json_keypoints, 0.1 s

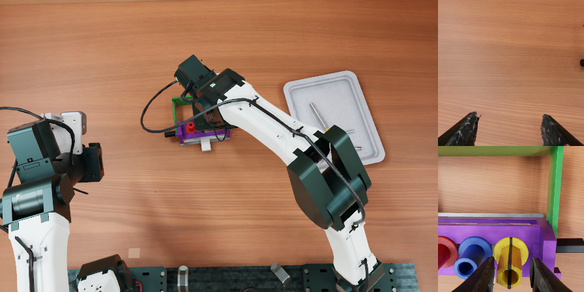R 364 35 70, 21 4 -98, 11 -99 -1, 25. L 255 296 180, 57 3 -82, 3 -100 -1, 45. Camera 17 19 892, 33 1 -95, -2 -100 -2
{"right": {"points": [338.9, 31.0, 187.3, 361.7, 57.6, 70.4, 366.8, 13.2, 69.8]}, "left": {"points": [186.5, 293.2, 278.7, 256.2, 263.9, 180.1, 254.0, 328.6, 180.6]}}

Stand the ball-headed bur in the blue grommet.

{"right": {"points": [333.6, 29.2, 201.0, 357.6, 55.7, 84.4, 362.5, 13.0, 83.6]}, "left": {"points": [186.5, 293.3, 278.6, 256.2, 263.9, 179.9, 254.0, 329.1, 180.5]}}
